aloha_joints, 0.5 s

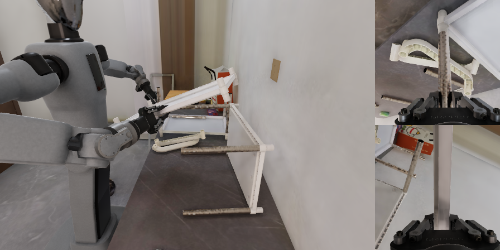R joints -128 4 65 121 -52 15 38, 400 -149 389, 48 88 7, -39 14 91, 21. L joints 149 -50 -93 -118 138 -7 -54, 264 391 204, 58 -53 -62, 67 74 0, 21. Camera 514 -856 646, -5 91 -41, 100 6 0
[2.593, -0.871, -1.623, -2.059, 2.414, -0.117, -0.950, 0.21, -2.238, 0.067, 1.129, 2.110, -0.899, 0.270, 0.657, 0.21]

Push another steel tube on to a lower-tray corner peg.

[2.580, -0.859, -1.587, -2.049, 2.429, -0.104, -0.927, 0.00, -2.238, 0.067, 1.129, 2.110, -0.899, 0.270, 0.657, 0.00]
